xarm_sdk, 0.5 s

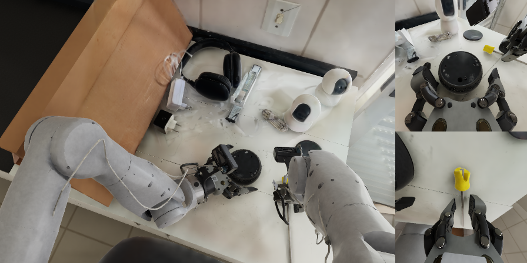R 435 -168 13, 0 0 -100, 35 -94 0, 30. L 478 -30 29, 74 -62 -25, -64 -77 1, 121. Camera 177 -13 904, 37 15 -92, 37 -93 0
right.set_servo_cartesian([435.4, -167.7, 13.3, 180.0, -0.2, 20.2])
right.set_gripper_position(210)
left.set_servo_cartesian([478.3, -29.9, 28.7, 178.6, -75.8, -38.6])
left.set_gripper_position(850)

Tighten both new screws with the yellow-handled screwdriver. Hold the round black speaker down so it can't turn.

right.set_servo_cartesian([436.5, -167.6, 13.4, 179.8, -0.3, 20.3])
right.set_gripper_position(0)
left.set_servo_cartesian([479.6, -28.6, 28.8, 179.6, -75.8, -39.6])
left.set_gripper_position(557)
